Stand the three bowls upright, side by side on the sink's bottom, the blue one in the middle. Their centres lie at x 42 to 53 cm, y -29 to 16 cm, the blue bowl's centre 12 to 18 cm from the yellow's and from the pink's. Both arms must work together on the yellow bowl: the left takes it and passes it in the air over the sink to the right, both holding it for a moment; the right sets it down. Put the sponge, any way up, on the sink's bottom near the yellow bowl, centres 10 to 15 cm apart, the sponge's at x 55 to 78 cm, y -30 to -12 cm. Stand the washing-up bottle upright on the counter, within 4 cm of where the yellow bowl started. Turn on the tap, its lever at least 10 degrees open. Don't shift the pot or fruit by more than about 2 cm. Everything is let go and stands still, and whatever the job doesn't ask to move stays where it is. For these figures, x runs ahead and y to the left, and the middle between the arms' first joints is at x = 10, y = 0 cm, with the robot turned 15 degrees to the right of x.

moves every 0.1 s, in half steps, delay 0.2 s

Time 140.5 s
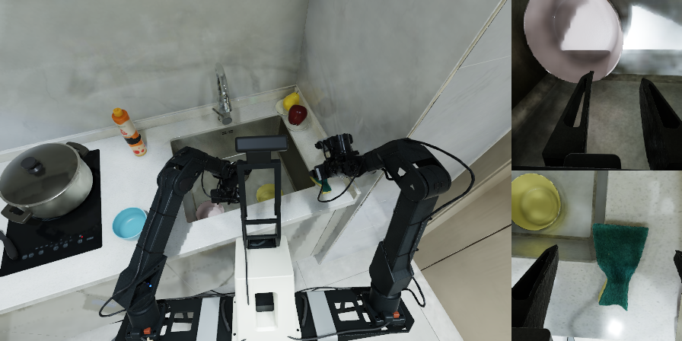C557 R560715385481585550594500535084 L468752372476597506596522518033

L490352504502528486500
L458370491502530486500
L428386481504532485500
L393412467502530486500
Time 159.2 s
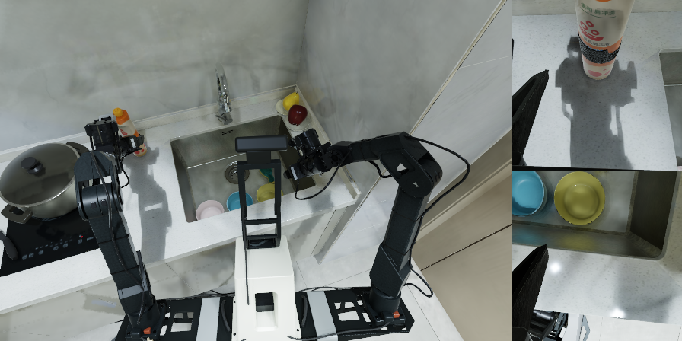C557 R538705378481588543592501539100 L390689400481557580597499524100

L498496500
hold
hold
hold
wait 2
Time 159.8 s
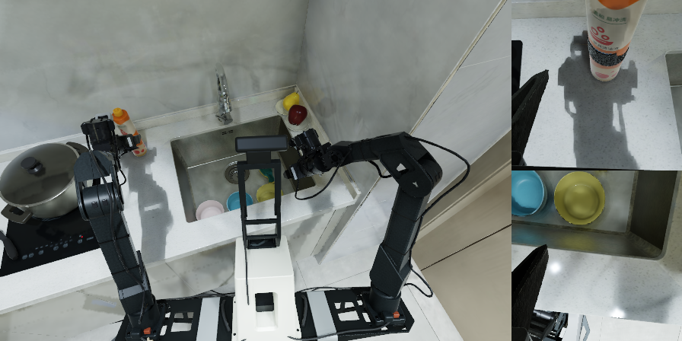C557 R538705378481588543592501539100 L388688400480557579597500524100

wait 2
L495504517
L491506534
L489512555
L486522563
L487524569
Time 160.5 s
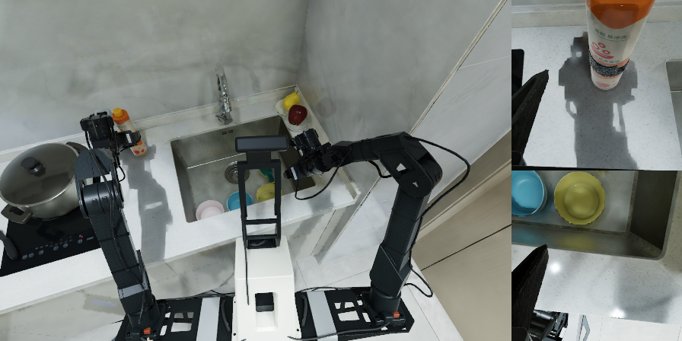C557 R538705378481588543592501539100 L387686404480556580597501524100

L485528569
L489524557
L491524544
L496518523498498498460
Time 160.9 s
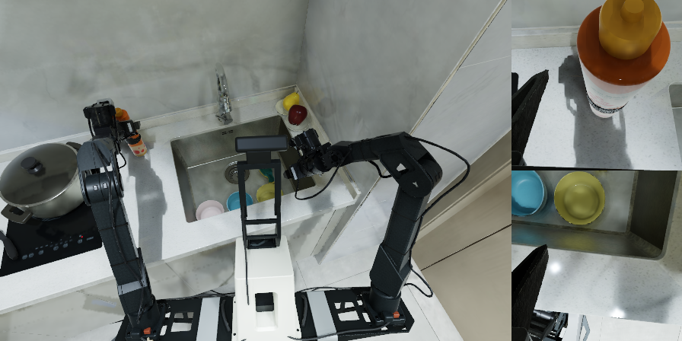C557 R538705378481588543592501539100 L384688416480556580597501524100

L500512510500500498460
L502508502500500500460
L502502502500500500460
L502502502500500500460
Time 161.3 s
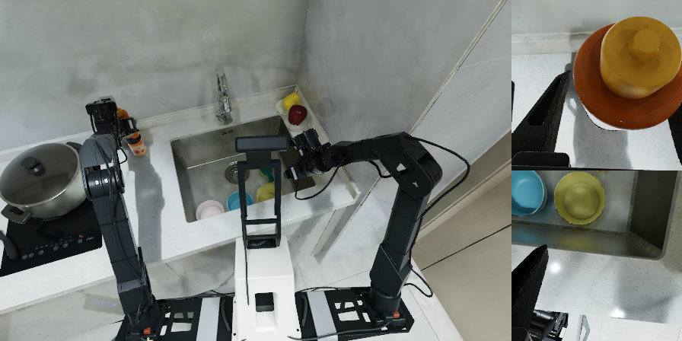C557 R538705378481588543592501539100 L383690420480557580597501524061

L502502500500500498460
L502504500500500498460
L500502500500500500460
L500502500500500500460
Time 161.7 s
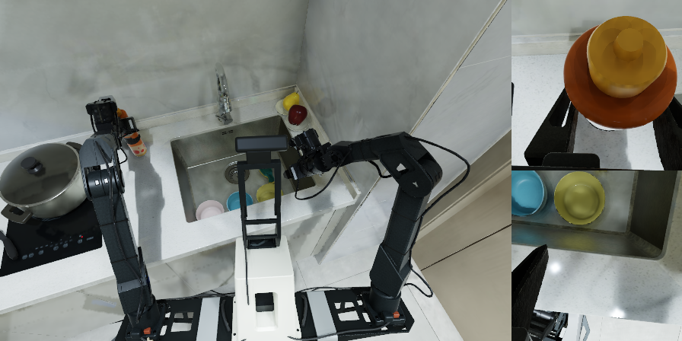C557 R538705378481588543592501539100 L383690421480557580597501524047

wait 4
L505482493
L508464487
L511454482
L510444484
L507446495507500503490
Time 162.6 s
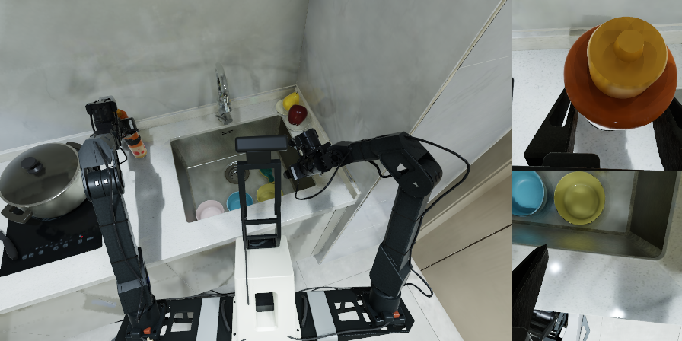C557 R538705378481588543592501539100 L384690419480560578597500524047

L505450503511500504490
L501456508511500504490
L501462506511502504490
L499464506509502503490
